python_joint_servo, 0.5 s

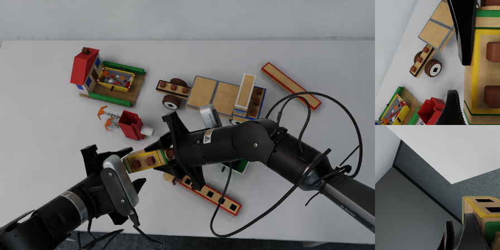R joints 49 90 -72 47 40 72, 210 90 250, 8 80 -59, -74 -35 -58, 31. L joints -56 43 -37 27 39 11, 188 134 248, 65 -48 -59, -76 -33 -56, 57. Camera 1 -6 849, 41 6 -91, 1 -100 -6
right.servo_j([0.850, 1.565, -1.262, 0.825, 0.691, 1.258])
right.gripper.move(0.031)
left.servo_j([-0.974, 0.742, -0.644, 0.463, 0.678, 0.193])
left.gripper.move(0.057)

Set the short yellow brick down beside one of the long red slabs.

right.servo_j([0.869, 1.541, -1.203, 0.684, 0.712, 1.071])
right.gripper.move(0.000)
left.servo_j([-0.967, 0.618, -0.636, 0.475, 0.841, 0.067])
left.gripper.move(0.058)
